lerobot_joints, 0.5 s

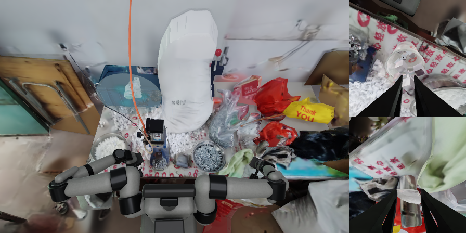R joints -66 86 -101 -80 -68 -11 -5, 273 -572 120, 39 -27 -88, 53 85 -2, 37. L joints -26 95 -50 -147 -46 -15 -63, 277 210 132, 7 4 -100, -39 92 1, 17. Camera -156 1 1302, 56 -3 -83, -2 -100 3
{"right_j1.pos": -65.6, "right_j2.pos": 86.4, "right_j3.pos": -100.7, "right_j4.pos": -80.1, "right_j5.pos": -68.0, "right_j6.pos": -10.9, "right_j7.pos": -4.6, "right_grip.pos": 41, "left_j1.pos": -26.3, "left_j2.pos": 95.0, "left_j3.pos": -49.6, "left_j4.pos": -147.2, "left_j5.pos": -45.9, "left_j6.pos": -15.2, "left_j7.pos": -62.5, "left_grip.pos": 19}

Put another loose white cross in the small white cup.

{"right_j1.pos": -46.1, "right_j2.pos": 76.3, "right_j3.pos": -93.6, "right_j4.pos": -57.1, "right_j5.pos": -69.1, "right_j6.pos": -4.6, "right_j7.pos": 11.0, "right_grip.pos": 36, "left_j1.pos": -32.6, "left_j2.pos": 92.4, "left_j3.pos": -55.5, "left_j4.pos": -144.0, "left_j5.pos": -46.1, "left_j6.pos": -15.8, "left_j7.pos": -62.1, "left_grip.pos": 15}
